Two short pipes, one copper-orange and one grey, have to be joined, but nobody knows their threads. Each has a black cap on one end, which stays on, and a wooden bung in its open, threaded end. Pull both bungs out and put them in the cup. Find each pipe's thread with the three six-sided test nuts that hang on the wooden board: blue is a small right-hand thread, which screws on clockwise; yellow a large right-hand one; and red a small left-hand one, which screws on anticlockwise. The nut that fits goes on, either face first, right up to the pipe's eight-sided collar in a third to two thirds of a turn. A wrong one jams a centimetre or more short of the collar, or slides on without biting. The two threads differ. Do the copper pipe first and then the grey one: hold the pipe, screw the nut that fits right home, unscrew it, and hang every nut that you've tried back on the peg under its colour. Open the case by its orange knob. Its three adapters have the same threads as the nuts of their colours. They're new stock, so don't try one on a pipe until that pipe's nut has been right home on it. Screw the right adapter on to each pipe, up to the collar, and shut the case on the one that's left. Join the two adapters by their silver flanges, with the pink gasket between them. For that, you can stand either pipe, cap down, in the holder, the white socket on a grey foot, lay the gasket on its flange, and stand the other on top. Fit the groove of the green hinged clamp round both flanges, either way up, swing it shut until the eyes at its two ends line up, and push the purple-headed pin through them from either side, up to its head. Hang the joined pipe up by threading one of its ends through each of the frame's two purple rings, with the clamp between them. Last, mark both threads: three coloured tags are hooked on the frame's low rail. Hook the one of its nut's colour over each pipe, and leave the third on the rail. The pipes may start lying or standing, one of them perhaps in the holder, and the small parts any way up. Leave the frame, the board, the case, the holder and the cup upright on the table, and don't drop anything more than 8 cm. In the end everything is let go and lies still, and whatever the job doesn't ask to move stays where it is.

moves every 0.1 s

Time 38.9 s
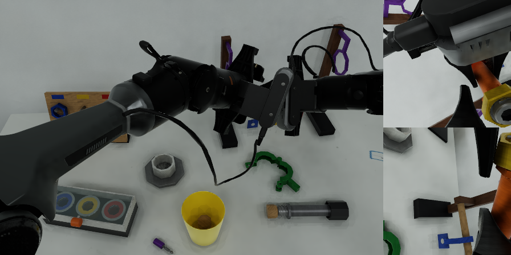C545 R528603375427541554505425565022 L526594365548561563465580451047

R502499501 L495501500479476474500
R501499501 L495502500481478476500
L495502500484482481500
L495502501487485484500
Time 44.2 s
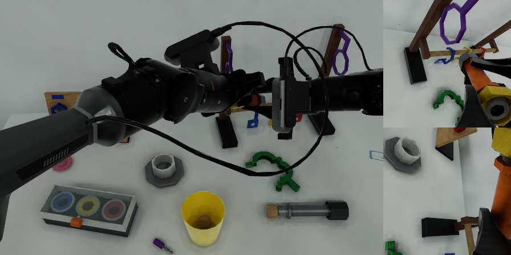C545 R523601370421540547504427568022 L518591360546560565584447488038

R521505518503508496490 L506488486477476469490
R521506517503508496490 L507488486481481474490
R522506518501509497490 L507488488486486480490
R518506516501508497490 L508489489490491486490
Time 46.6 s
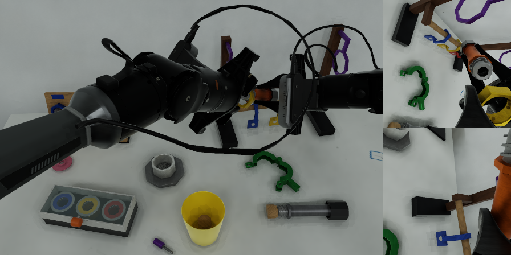C545 R529603376427541555506424565022 L520587356548560564556423530038

L498498500485482480490
L497498500482478475490
L496498500482479476490
L496499500483481478490
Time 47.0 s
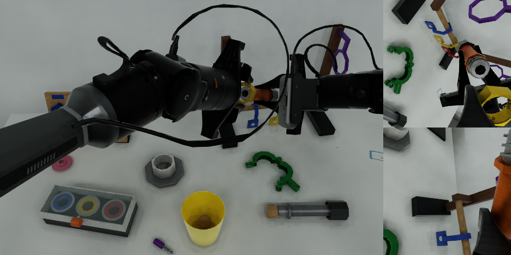C545 R529603376427541555506424565022 L520586356548559565530419551038

L496501500486484483490
L497502500487486485490
L497503500490489489490
L496503500492492492490
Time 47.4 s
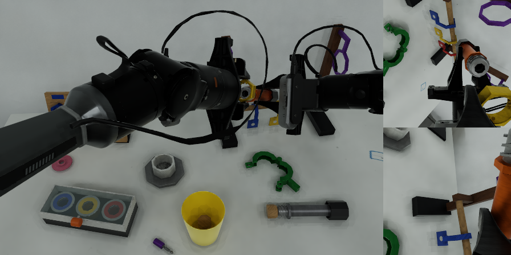C545 R529603376427541555506425565022 L520585356549558565506423564038

L497503499495495496490
L497503499496497498490
L497503499497498500490
L496504500
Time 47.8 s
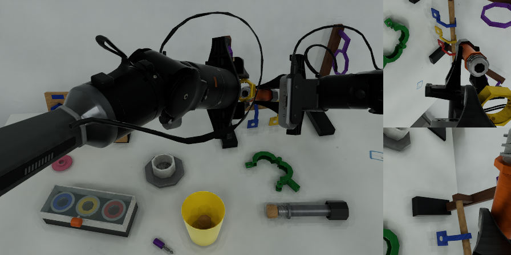C545 R529603376427541555506425565022 L520585356548558565500425566038

L496504500
L497504500
L498503499
L498502500
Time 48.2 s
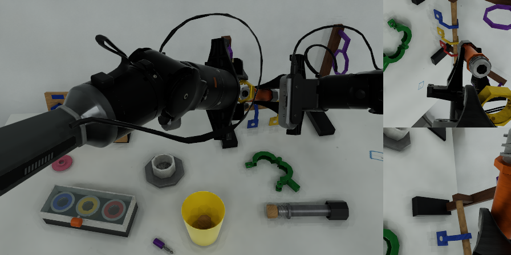C545 R529603376427541555506425565022 L519586356548559565500426568038

hold
hold
hold
L502505506496497494490
L504509511492494488490
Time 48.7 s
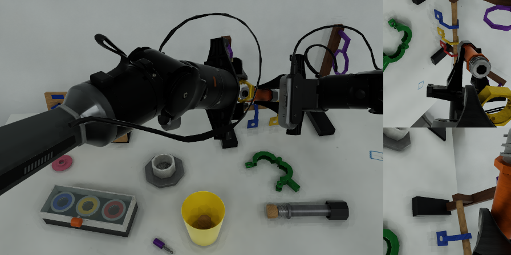C545 R529603376427541555506425565022 L519586357548559564497427569038

L505512514490493485490
L506516516489492485490
L505514514492494488490
L504510511494495490490
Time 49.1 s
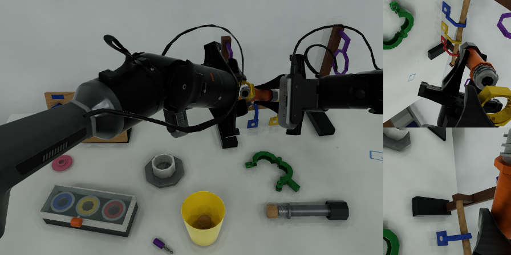C545 R529603376427541555506425565022 L520589360551559562483436575038

L503506508497497494490
L502504506499498497490
L501503504
L501504504
